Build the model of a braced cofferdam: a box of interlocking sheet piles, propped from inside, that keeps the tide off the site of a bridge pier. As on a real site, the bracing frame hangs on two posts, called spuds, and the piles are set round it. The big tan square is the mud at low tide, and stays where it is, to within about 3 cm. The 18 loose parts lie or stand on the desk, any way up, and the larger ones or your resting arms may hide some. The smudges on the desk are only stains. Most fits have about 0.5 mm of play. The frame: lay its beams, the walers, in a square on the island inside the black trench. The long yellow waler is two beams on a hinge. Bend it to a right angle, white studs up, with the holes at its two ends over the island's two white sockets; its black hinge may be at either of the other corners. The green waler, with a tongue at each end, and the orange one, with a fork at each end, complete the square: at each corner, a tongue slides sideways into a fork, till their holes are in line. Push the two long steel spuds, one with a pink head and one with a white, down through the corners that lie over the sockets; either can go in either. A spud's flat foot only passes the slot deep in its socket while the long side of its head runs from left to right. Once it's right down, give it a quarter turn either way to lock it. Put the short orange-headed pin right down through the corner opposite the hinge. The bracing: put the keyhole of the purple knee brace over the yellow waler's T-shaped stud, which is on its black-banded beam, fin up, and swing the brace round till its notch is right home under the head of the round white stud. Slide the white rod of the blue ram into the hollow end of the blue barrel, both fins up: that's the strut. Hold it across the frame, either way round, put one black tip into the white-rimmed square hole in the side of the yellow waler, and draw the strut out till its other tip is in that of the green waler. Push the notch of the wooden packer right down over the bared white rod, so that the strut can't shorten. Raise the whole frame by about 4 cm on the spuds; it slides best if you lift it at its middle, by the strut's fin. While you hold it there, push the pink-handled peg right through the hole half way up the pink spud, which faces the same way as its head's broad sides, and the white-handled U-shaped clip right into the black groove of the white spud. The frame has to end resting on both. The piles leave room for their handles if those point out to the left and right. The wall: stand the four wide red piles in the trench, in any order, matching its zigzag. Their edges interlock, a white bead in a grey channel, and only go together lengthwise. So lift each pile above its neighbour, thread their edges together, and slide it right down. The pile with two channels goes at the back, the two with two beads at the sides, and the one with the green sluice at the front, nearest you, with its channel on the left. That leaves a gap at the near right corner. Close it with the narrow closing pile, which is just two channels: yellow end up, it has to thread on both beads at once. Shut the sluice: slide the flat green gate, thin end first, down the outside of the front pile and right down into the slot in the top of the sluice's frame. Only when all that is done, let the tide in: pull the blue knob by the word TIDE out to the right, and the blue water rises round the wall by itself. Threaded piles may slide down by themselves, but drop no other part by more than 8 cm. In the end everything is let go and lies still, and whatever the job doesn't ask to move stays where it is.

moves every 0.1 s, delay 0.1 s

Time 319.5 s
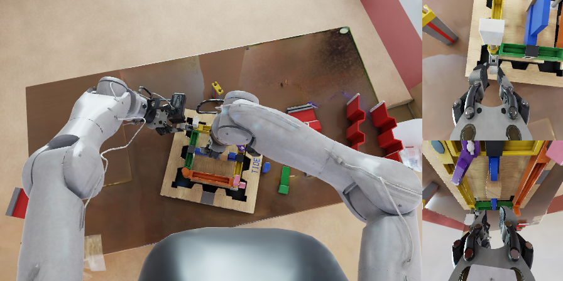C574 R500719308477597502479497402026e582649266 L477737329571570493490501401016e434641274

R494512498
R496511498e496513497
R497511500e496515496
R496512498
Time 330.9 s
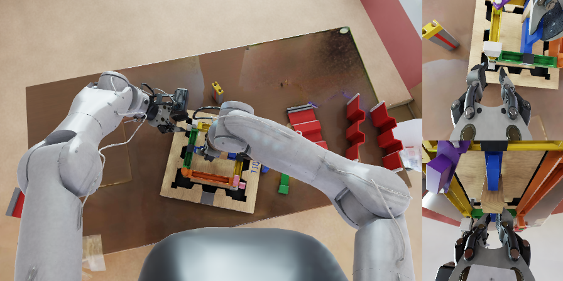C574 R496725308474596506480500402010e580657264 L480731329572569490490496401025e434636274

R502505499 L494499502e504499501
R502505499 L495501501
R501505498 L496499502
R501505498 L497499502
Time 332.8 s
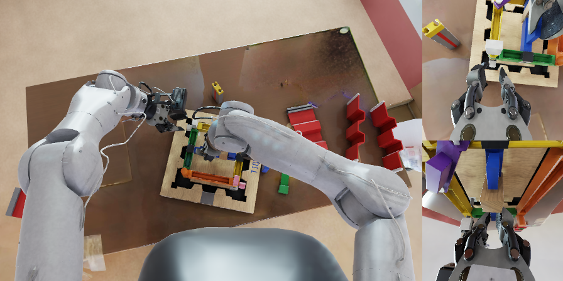C574 R496725308473596506480500402016e580657264 L479730329571569490490496401025e435635275

R505507497 L497500500
R505507496 L497500501
R505507496 L497500501
R506507497 L497500501
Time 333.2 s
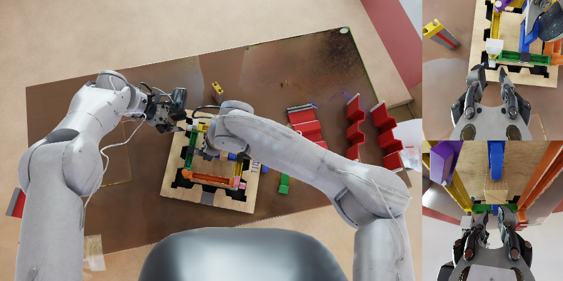C574 R495725308473596506480501402021e580657264 L479730329571569490490496401025e435635275

R506507496 L497500501
R506507496 L497500501
R506507497 L497500501
R506507497 L498500501
R506507497
R506507497
R506507497
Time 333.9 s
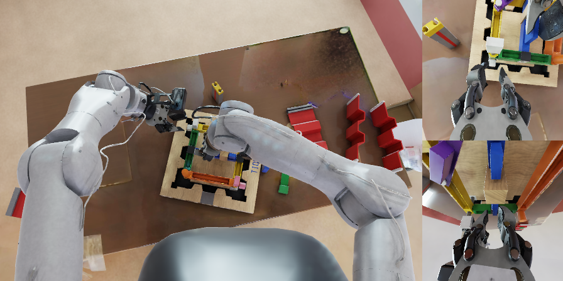C574 R495725308473596506480501402021e580657264 L479730329571569490490496401025e435635275

R504506497
R503505497
R502503498
R502502500
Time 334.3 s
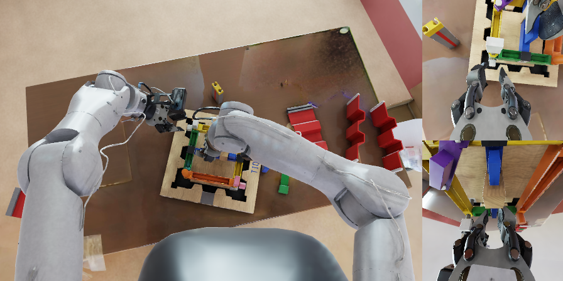C574 R496726308474596505480500402021e580657264 L478730329571570490490496401025e435635275

hold
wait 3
R504487499500500500540 L496491499498498500500
R507473499500500500540 L492481498497496499500
R517473502502492500540 L495472495494490499500
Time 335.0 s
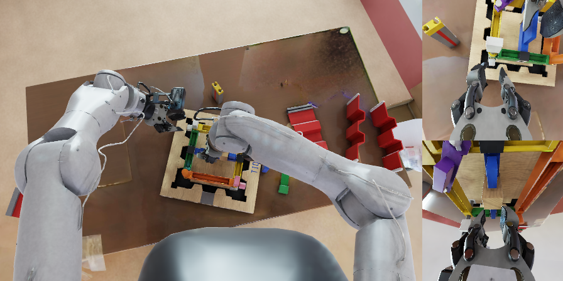C574 R498724307475597504480499402042e581656263 L477728328571569490492494400025e434632275

R526483504503484499540 L500468492491486499500
R533494504502483498540 L504465489489486498500
R532498504502482498525 L504466489489486498500
R531502503503482498509 L503467489489485499500
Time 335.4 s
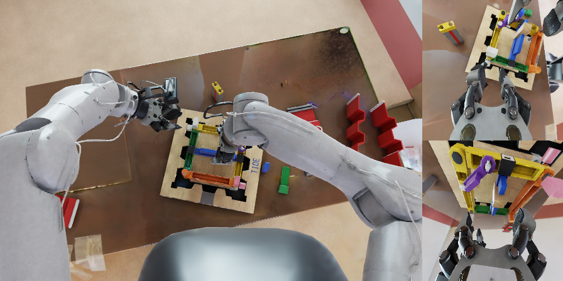C574 R506719307475597502498501400094e587652263 L477717326574567495508484402025e431618274

R531503504503482498500 L503467488489485499500
R531503503502482498500e516486496 L504466488489486499500
R531502504503482498500e515485497 L505467488489486499500
R534502506503482497500 L504467488490486499500
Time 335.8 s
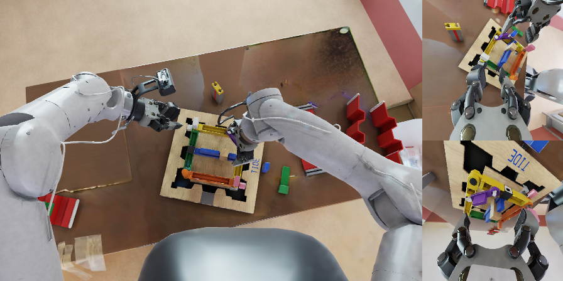C574 R519721308478597498530505405102e594647261 L478703322576565502532466411025e432601270

R533503504502482497500 L503468488490486499500e495466483
R537501507504482495500 L503468488490486499500e491467481
R539500508504481495500 L507465489490485497500
R538500506504480495500 L506466489490486499500
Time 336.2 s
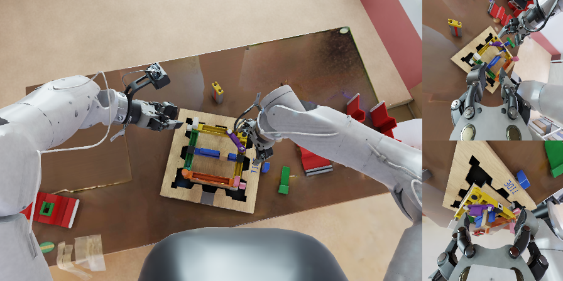C574 R530723309480598495554507416102e596631262 L480690318576564509549453426025e432588263

R536502505503481496500 L504467488489486500500e494470476
R531502503502482498500 L503470489491487499500e481475475
R532503503502482498500e496479499 L507469490492488497500
R531503504503482498500e491474500 L506478492494492498500
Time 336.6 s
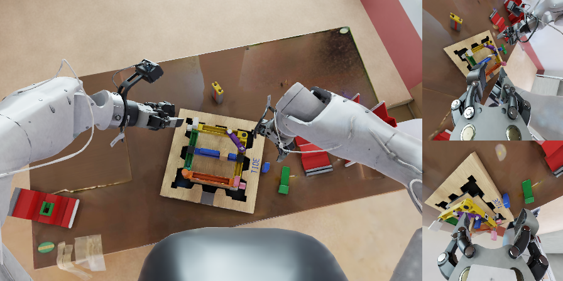C574 R544724310485599494576508435102e597623262 L481678314574565515561443445025e430577254

R534501505503481495500 L504485495496495499500e479494487
R532501504502481496500 L502494497e474501493
R531502503502481497500 L504495498
R531503503503482497500 L503499498
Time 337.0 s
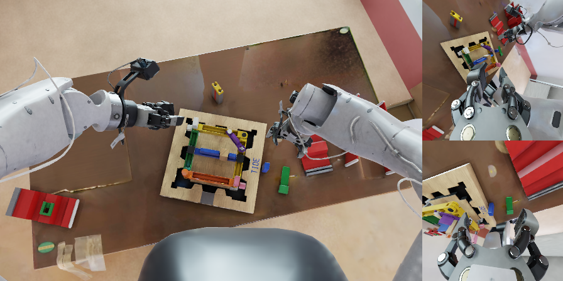C574 R556726312490599494591507459102e595616261 L481673313574565518564440453025e424574249

R531503503503482497500 L502500498
R531503503502482498500 L502500498e485505499
R531503503502482498500 L501500498e482506499
R532503503502482497500 L503499498
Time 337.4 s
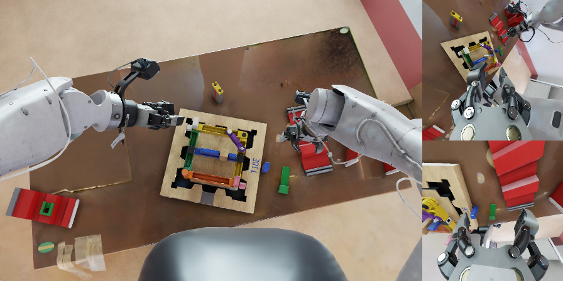C574 R567728313494600496598505482102e596614261 L481673313573566518565441453025e422574249

R530503502502483498500 L503501498
R519502502501489499500 L502501498
R515503502501492499500 L501501498
R514505502502490499500 L501501498e491504500
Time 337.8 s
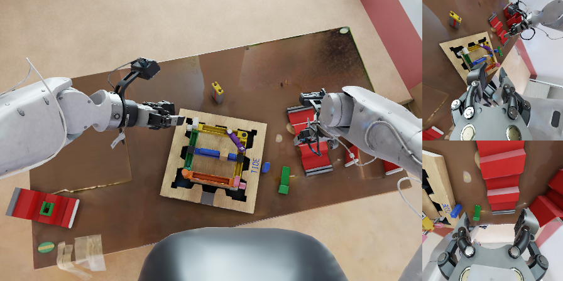C574 R578730314498600498600503507102e597614260 L482673313574565517564440453025e419575249

R515506501501491498500 L501501498e490504500
R511505500500494499500 L503500498
R505506500500497500500 L502501498
R502507499 L501501498
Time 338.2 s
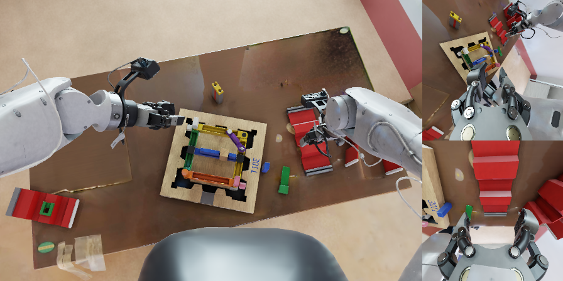C574 R583731315499600499598501517102e598615260 L482673313574565518564440453025e417576249

R501508499 L501501498
R501508500 L501501498
R501508500500499500500 L501501498
R500508500 L501501498e494503500
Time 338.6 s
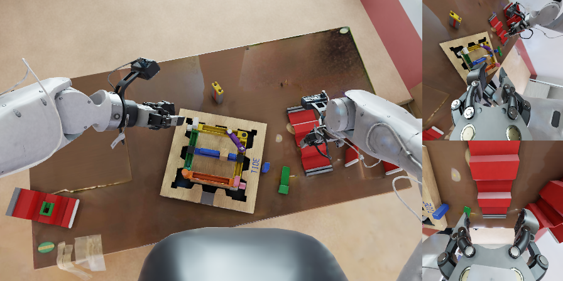C574 R584735315499600499598501518102e598617260 L482673313574565517564440453025e417576249

R499504500 Le494503500
hold
hold
hold
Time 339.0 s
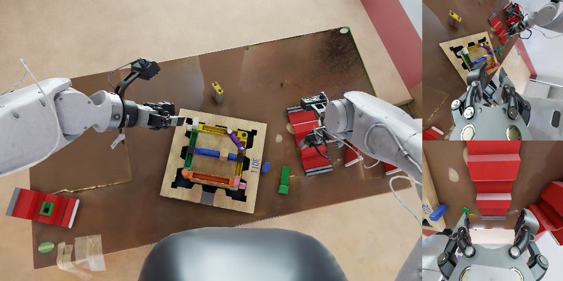C574 R584736314499600499598501518102e597618260 L482673313574565517564440453025e415577248

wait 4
R501508500501499500500
R502515500
R502514497
R501512498
R500511500500500499500
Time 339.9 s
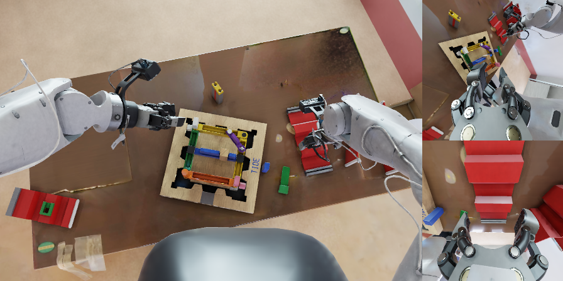C574 R584740315499600500598501520102e597620261 L482673312574565517564440452025e415577248

R500512499
R500510499
R500507500
R499506500
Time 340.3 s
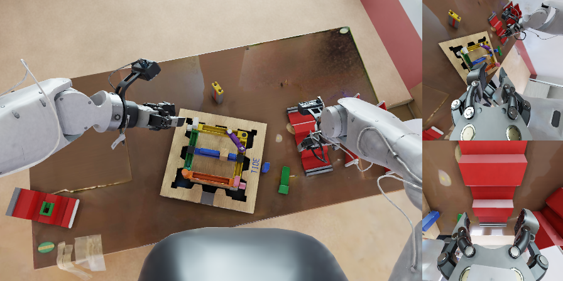C574 R584744315500600500598500520102e596623262 L482673312574565517564440452025e415577248

R499507500
R500509499
R500508499
R499504500
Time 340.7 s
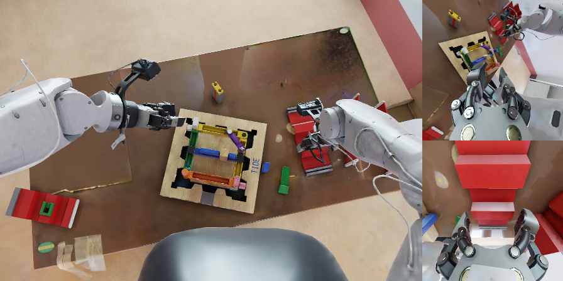C574 R584746315500600500598500520102e595625263 L482673312574565517564440452025e415577248

hold
hold
hold
hold
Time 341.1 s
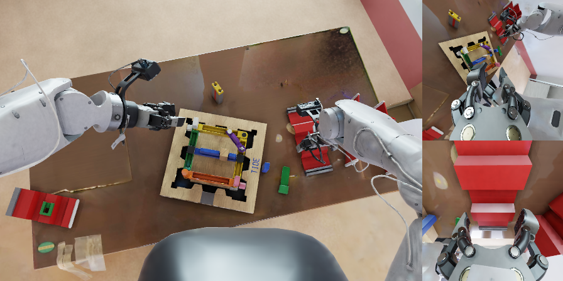C574 R584747315500600500598500520102e595626263 L482673312574565517564440452025e415577248

R500501499500500500460
R500500499500500500460
R500500499500500500460
R500500499500500500460
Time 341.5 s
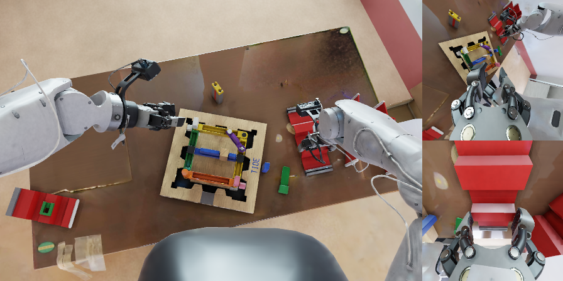C574 R584747315500600500598500520088e595626263 L482673312574565517564440452025e415577248

R500500499500500500460
R500500499500500500460
hold
hold
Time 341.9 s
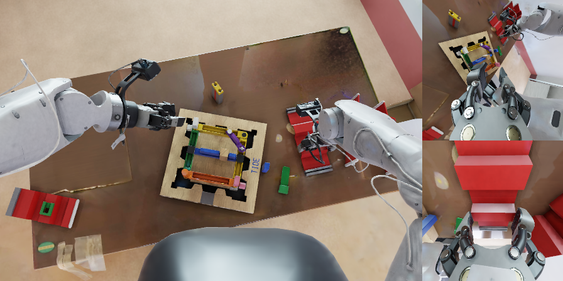C574 R584747315500600500598500520088e595625263 L482673312574565517564440452025e416577249

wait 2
R501486500 L507506502500500500492
R501471500 L514512503500500500492
R489465504504500503490 L517514503500501500495
R478468504507500506490 L516513503
R472471501506500508490 L515513504
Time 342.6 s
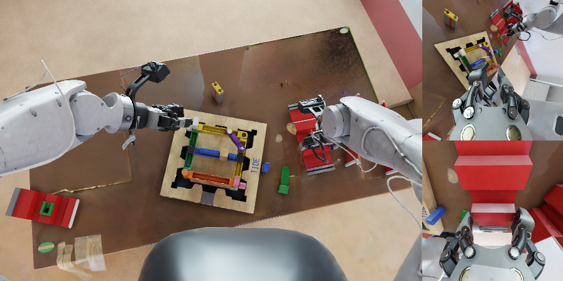C574 R581738314498600502598502520088e598618260 L487677313574565516564439452018e418579252

R481479502504500506490 L509508503
R479483503505500506490 L506505503
R471483501506500508490 L506504504
R464480501507500509490 L507505503
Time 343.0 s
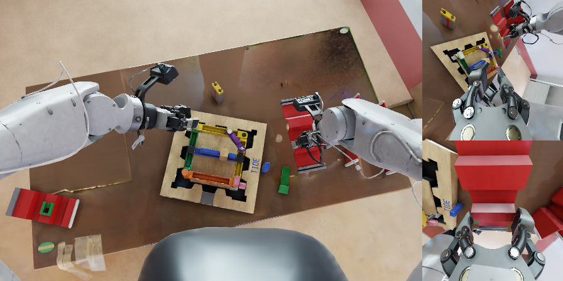C574 R572731314489599509597509520088e601613257 L490681314574565516564439452018e421581255

R475484502506500506490 L505503502
R475485501505500507490 L503501502
R471483501506500508490 L501499502
R466480501507499509490 L501499502
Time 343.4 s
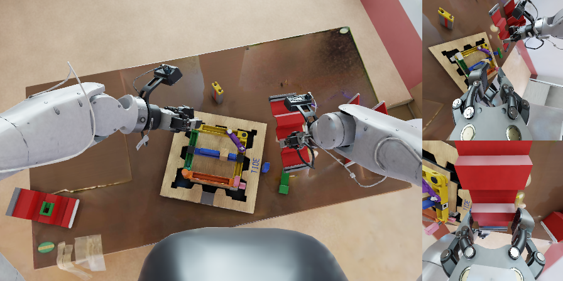C574 R561725313479596516596518521088e604610254 L492682314574565516563439452018e422582257

R475485501505499507490 L500499503
R475485501505500507490 L500499502
R470482501507500508490 L501499502
R465479500507500509490 L501499502
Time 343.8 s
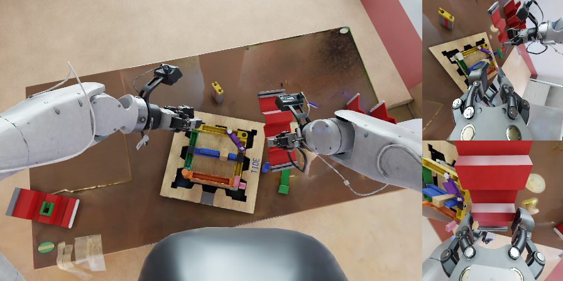C574 R550719313469592523594526524088e607609252 L492682314574565516564440452018e422582257

R476485500505500506490 L501499502
R476485501505500506490
R470483501506500508490 L500499502
R465480500507499509490
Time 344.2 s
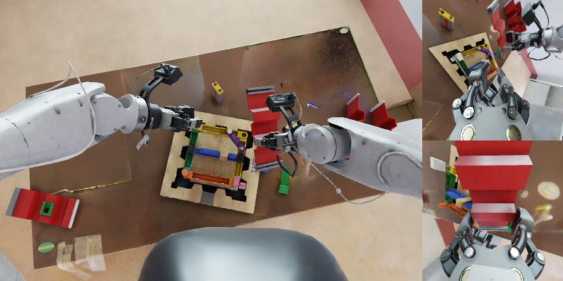C574 R539713312460586530591533526088e608608250 L492682314574565516564440452018e422582257

R475486500505499506490
R475487499504500506490e504507499
R470485500506500508490e503508500
R465482498507499510490
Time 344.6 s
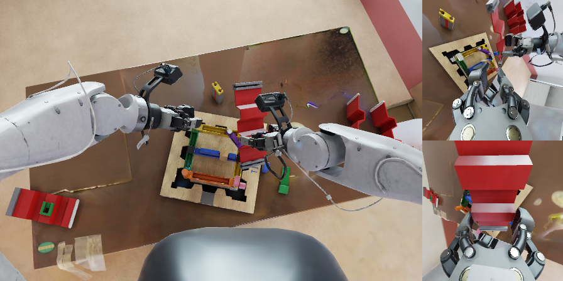C574 R528707312452579537587539529088e609610250 L492682314574565516564440452018e422582257

R476488498504499506490
R477488498504500506490
R476487500505500506490
R475488498504499506490
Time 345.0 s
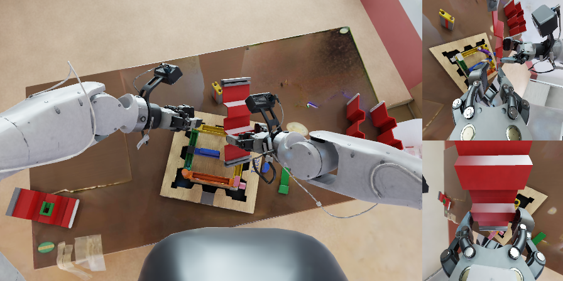C574 R519702312445572542583545532088e609611250 L492682315574565516564440452018e422582257

R480491499503499505490
R483492499502499504490
R489495499
R490495500502500502490
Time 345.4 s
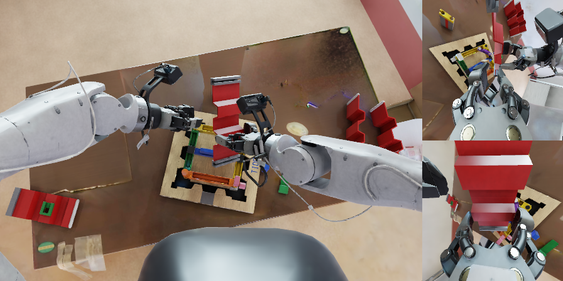C574 R512698311440566545580549535088e608612252 L492682315574565516564440452018e422582257

R491496500502500502490
R491496498501499502490
R491496499501500502490
R491495500502500503490
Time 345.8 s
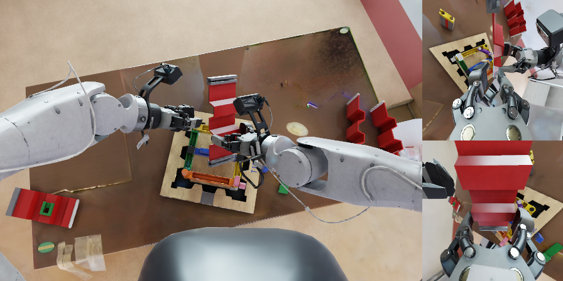C574 R509696311438564546579550536088e607613252 L492682315574565516564440452018e422582257

R491496499
R494497500
R496498500
R498499501
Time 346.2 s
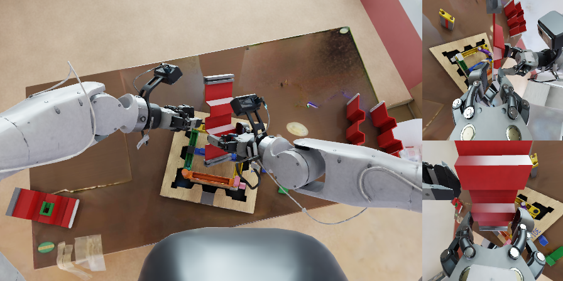C574 R506695311437562547578551537088e607613253 L492682315574565516564440452018e422582257

R498499501
R498499501
hold
hold
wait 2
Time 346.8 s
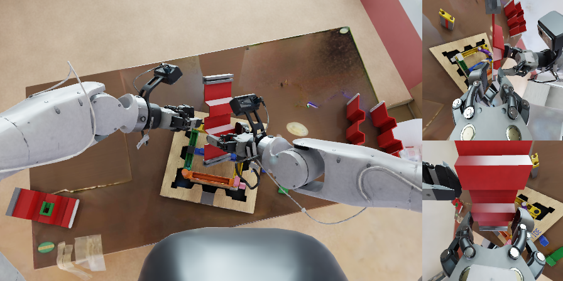C574 R506695311437562547577551537088e606613253 L492682315574565516564440452018e422582257

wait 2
L506506500
L511511500
L509510498
L509508500499500499500
L509508502
